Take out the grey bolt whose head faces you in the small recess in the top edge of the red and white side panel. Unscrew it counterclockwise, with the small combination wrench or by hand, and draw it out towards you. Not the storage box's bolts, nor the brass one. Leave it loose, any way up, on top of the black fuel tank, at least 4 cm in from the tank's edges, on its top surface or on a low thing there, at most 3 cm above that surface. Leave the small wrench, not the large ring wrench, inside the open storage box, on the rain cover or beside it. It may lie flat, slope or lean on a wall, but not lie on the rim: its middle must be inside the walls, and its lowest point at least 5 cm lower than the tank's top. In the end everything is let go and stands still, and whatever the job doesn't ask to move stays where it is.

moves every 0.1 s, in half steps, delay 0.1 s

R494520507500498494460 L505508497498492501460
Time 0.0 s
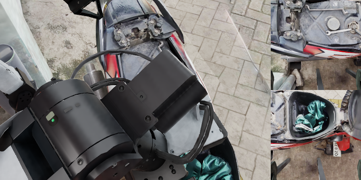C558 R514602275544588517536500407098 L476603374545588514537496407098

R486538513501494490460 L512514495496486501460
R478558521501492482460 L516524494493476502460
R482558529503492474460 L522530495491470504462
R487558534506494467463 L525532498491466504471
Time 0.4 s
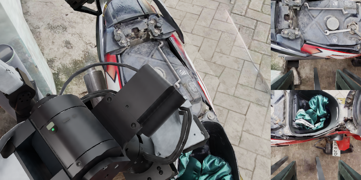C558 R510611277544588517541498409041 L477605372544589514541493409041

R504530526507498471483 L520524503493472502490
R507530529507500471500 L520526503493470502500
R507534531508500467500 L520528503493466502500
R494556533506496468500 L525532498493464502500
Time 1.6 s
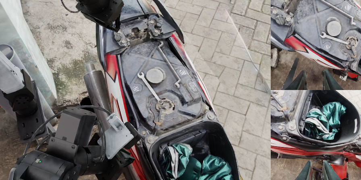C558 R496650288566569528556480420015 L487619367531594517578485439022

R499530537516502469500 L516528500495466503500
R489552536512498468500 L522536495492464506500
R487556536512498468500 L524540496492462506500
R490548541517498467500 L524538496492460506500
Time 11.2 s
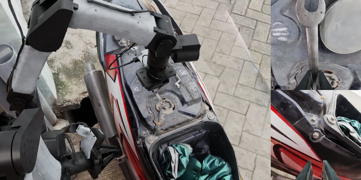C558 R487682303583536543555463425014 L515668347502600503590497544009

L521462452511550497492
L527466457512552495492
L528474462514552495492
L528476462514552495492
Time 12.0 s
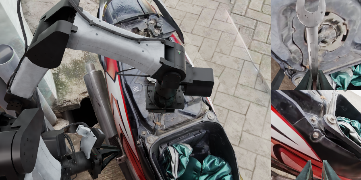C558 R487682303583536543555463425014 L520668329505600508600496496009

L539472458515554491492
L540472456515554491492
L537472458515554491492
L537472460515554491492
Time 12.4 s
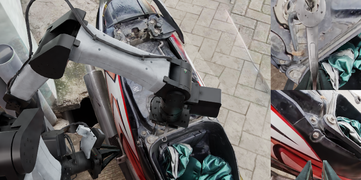C558 R487682303583536543555463425014 L524669319509599510594495466009

L537470460515554491492
L539472460515554491492
L539472460515554491492
L536490464512548493492
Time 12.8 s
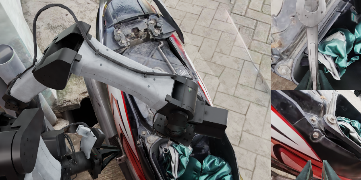C558 R487682303583536543555463425014 L528670311513599512583496445009

L534508465512540493492
L529532476510526492492
L529542483507516489492
L532540489503508488492
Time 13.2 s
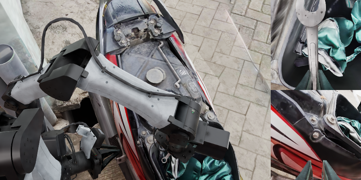C558 R487682303583536543555463425014 L529678304513598513571500430009

L528524495503504488492
L526516494503504488492
L522510493503504488492
L518506492503502488492
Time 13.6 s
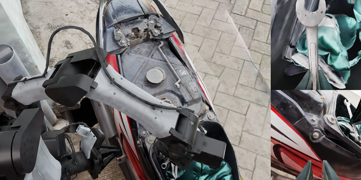C558 R487682303583536543555463425014 L530685303513598513570500429009

L517506496502502490492
L517502498502500490492
L519496499502500490492
L517494498502500490492
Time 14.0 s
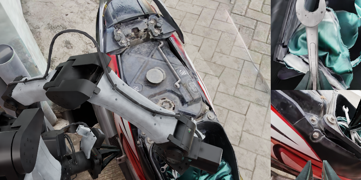C558 R487682303583536543555463425014 L529689301514598513570499428009

L514496495502500490492
L510500494502500492492
L510500492500500492492
L510498492500500494492
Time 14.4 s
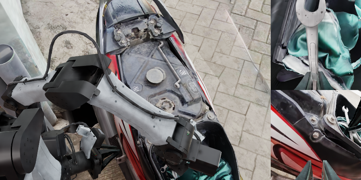C558 R487682303583536543555463425014 L529690302516598515569500428009

L510496494497500495492
L510496492497500495492
L510496492497500495492
L510496492497500495492
L510496492495500495492
L510496494
L510496494
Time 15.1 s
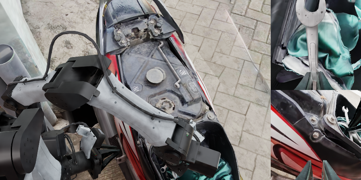C558 R487682303583536543555463425014 L529690302516597516569500428009

L510494494
L510494494
L510494494
L510494494
L510494494
L510494494497500497515
L510494494497500495515
L510494494497500495512
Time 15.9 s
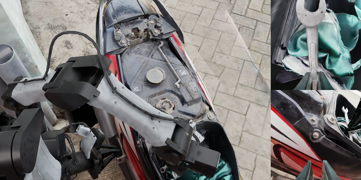C558 R487682303583536543555463425014 L529690302516597516569501428021

L512494495497500495500
L512492493
L512492495
L512492495
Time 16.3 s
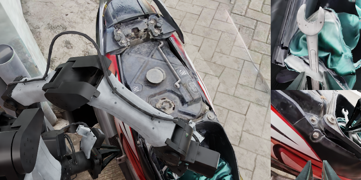C558 R487682303583536543555463425014 L529690301516597516569500428021

L512492495
L509480496
L507470498
L504442501
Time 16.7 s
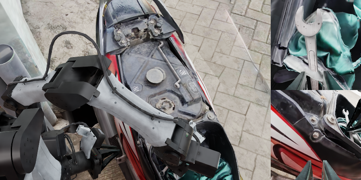C558 R487682303583536543555463425014 L530690301517597514569498428021

L500414506501504496500
L498412510
L485396527504504499500
L477386544506506500500
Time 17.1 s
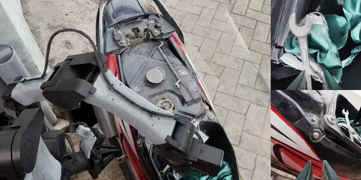C558 R487682303583536543555463425014 L532685299520597512569495428021

L471392548508506502500
L458406568507504504500
L445426587511502507500
L435440601510502509500
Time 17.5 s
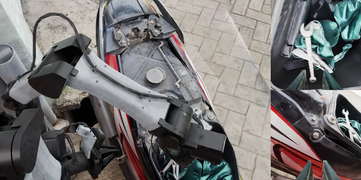C558 R487682303583536543555463425014 L530672304524597511567492426021

L449450578509502506500
L455444573507502504500
L455442573508504502500
L443440585507504504500
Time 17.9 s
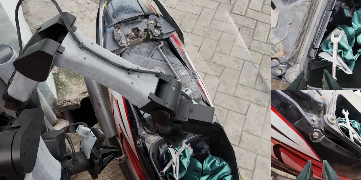C558 R487682303583536543555463425014 L524667315522597513568495426021

L455446571507504504500
L457446572506502501500
L450450574507504504500
L438448583507504506500
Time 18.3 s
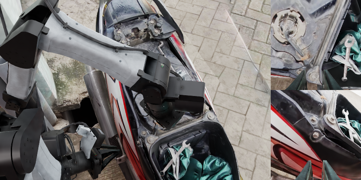C558 R487682303583536543555463425014 L520662325523597513568494427021

R502500500505502503500 L440440590507504504500
R505502503509502506500 L438438590507504504500
R507502504512504509500 L433444586507504506500
R511504505519506513500 L429448583506506508500
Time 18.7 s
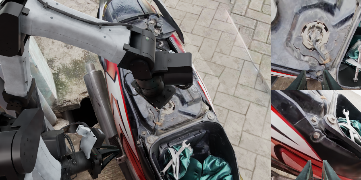C558 R487682303582537544556465425014 L515654337525596514568493427021

R513506505525508517500 L427450583506506510500
R515508506528510520500 L427450583506506510500
R510504509523508516500 L438462558506506510500
R510502511525506517500 L432466555506506510500
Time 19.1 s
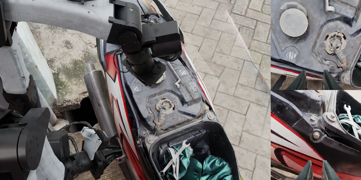C558 R488684303581538544554477419014 L510648350526595516569493428021

R510504511526506519500 L426468557504506509500
R512506511530508520500 L417462568504506509500
R510504509523508516500 L430464557504504507500
R510504511525506517500 L428466548504506507500
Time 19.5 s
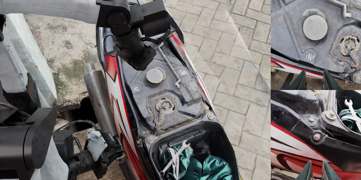C558 R490685304580540545553490416014 L503643360527595517569493428021

R512504511528508520500 L420474546504508509500
R515504512531510522500 L408474553504506509500
R514504512531510522500 L404468562504504507500
R513504514533508523500 L405466558504506507500
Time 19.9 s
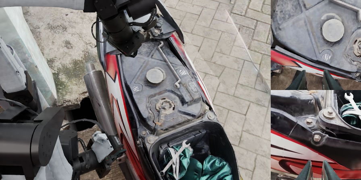C558 R492686306578542546549505413014 L495640369527595518569494428021

R511506513531508522500 L408468553504508507500
R513506514531508522500 L409472551504508507500
R511502515533508523500 L407474549502510509500
R513502516534508521500 L408474547502510509500
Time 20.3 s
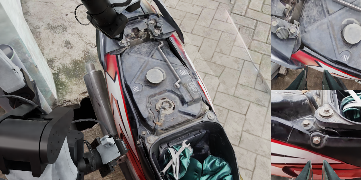C558 R493687306576543548544519412014 L486636379528594520569494428021

R509500513527506517500 L427480529500510508500
R509500513525506517500 L432478522500510506500
R509498515525506515500 L434476523501510504500
R509500513525506515500 L436472525501508504500
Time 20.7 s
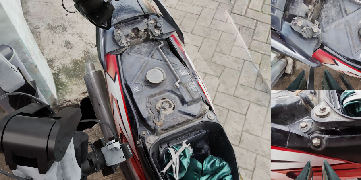C558 R495688308574544550538534414014 L477634388527594520568495427021

R510500511523506514500 L439472522501506502500
R509496513522504512500 L451472512501508502500
R507494512516504508500 L465474501501508502500
R505496512513502507500 L469472500501506502500
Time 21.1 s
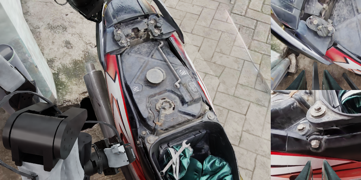C558 R495689308573545551533542416014 L470633393527594520568496427021

R506498510513502505500 L469474498
R508498510511502505500 L467476502
R508496508511502505500 L465478501
R508494510511502505500 L467478500
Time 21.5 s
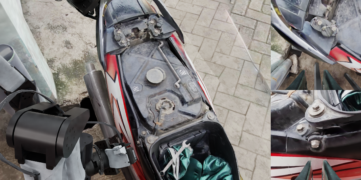C558 R496689309573545552531545417014 L469631395528594520568496426021

R508494510511502505500 L469478500501504502500
R506494510511502505500 L472480497
R506494508510502502500 L475482494
R504496507508502502500 L478482490
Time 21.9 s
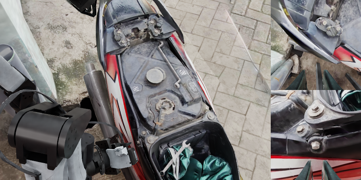C558 R496689309572545553530548418014 L467630396528594521567497426021

R505496505506502501500 L480482489
R505496505 L482482489
R505496505 L480484489
R503496503 L480484489
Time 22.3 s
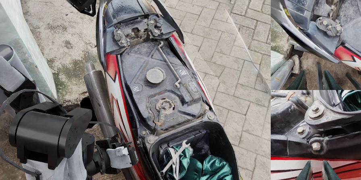C558 R496689310572544553529550418014 L466630397528594520567497425021

R501498502 L484486490
L490488491
L495492495
hold
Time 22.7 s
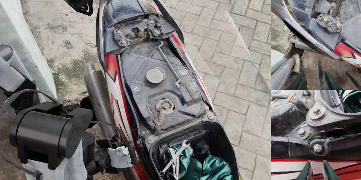C558 R497689310572544553529551419014 L465628395527594521566497425021

hold
hold
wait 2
R510502502
R516504504
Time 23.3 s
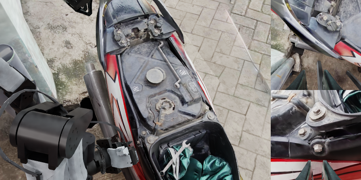C558 R497689310572544553528551419014 L464628395527594520566497425021

R519506505
R511508505
R511504507
R511502507497496497500
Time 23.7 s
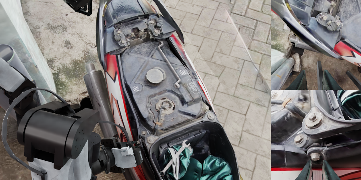C558 R500689311573544552526553419014 L464628395527594520566497425021

R509500506497496497500
R507502504497496497500
R505502503496496499500
R505502503496496499500
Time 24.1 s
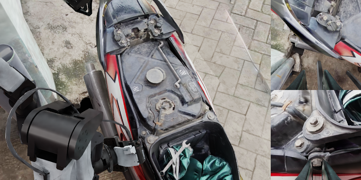C558 R501689311573544553527553419014 L464628395527594520566497425021

R503502503497496497500
R501502502495496497500
hold
hold
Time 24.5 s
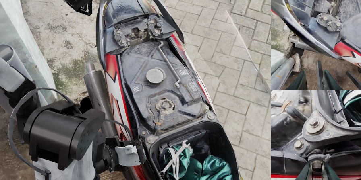C558 R502690312572544553528553419014 L464628395527594520566497425021

hold
R502500500497498497485
R502500500498498500485
R502500500498500500492
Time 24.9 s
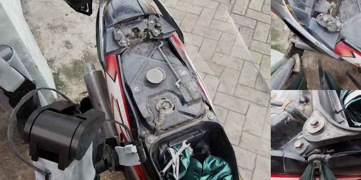C558 R502690312572544553528552419009 L464628395527594520566497425021

R500500500500500500492
R500500500500500500492
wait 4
R500500500493500496492
R500500500485500494492
R502500500476498490492
R502500499467500485492
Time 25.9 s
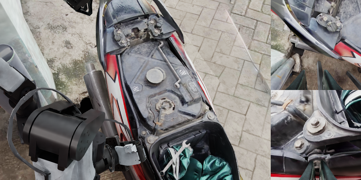C558 R502690312572545553530548418009 L464628395527594520566497425021

R504500499457500481492
R505500497450500477492
R502500499446500476492
R502500499446498476492
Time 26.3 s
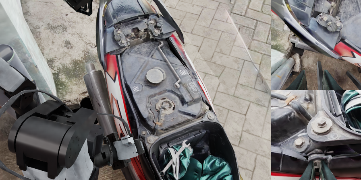C558 R502690312576548544534528410009 L464628395527594520566497425021

R502500499446498476492
R502500499446498476492
R502498499448498478492
R500498500447496480492
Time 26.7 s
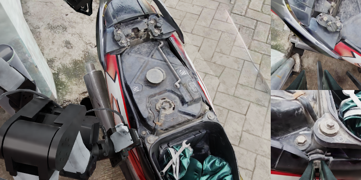C558 R502689311582548532537500407009 L465628395527594520566497425021

R500498502447496480492
R500498502447498480492
R500498502449498481492
R500498502450500479492
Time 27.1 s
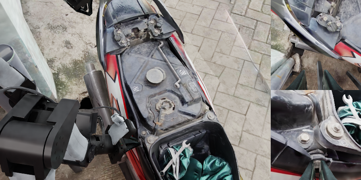C558 R502689311585547523537476410009 L465628395527594520566497425021

R500498502450500479492
R500498500450500479492
R500498502452500479492
R500500502450498479492
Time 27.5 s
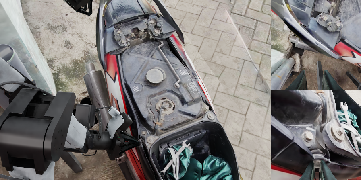C558 R502689311590542511533450420008 L465628395527594520566497425021

R501500502446498476492
R501500502442498475492
R499500504457500481492
R499500504476500490492
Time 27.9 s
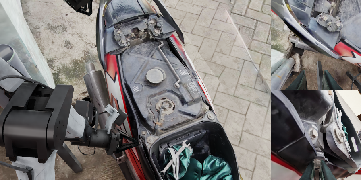C558 R501688311594534503527428436009 L465628395527594520566497425021

R493500502489502495492
R488500499
R480500497
R479500493
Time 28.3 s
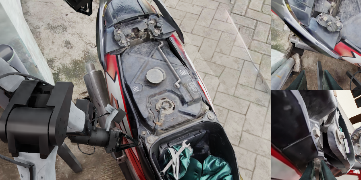C558 R501688311595532499526422443009 L465628395527594520566497425021

R476500490
R474500489
R473500485
R473500485
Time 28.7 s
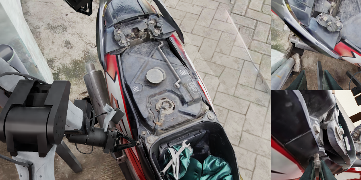C558 R499688311595532498525424441009 L465628395527594520566497425021

R478500488
R484500490
R489500487
R492500483495498497492
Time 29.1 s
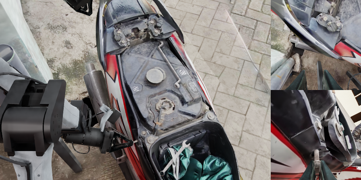C558 R497688311595532499525425439009 L465628395527594520566497425021

R491500485495498497492
R491500485495498497492
R493500486493498496492
R497500487493500496492
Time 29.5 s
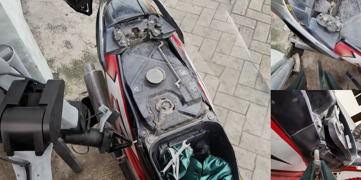C558 R496689310595532500525425439009 L465628395527594520566497425021

R501498488495500497492
R501496494
R502494499
R501494504
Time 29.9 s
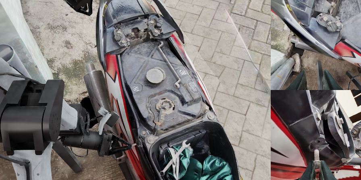C558 R496689309595531499525423441009 L465628395527594520566497425021

R501494504
R501496504
R501496504
R499498504
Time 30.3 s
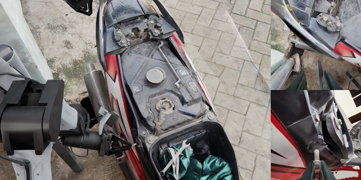C558 R496689309595530499524423441009 L465628395527594520566497425021

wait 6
R499488506507500504492
R498478508514500510492
R495456513525500517492
R493442519535500525492
R492438525542500531492
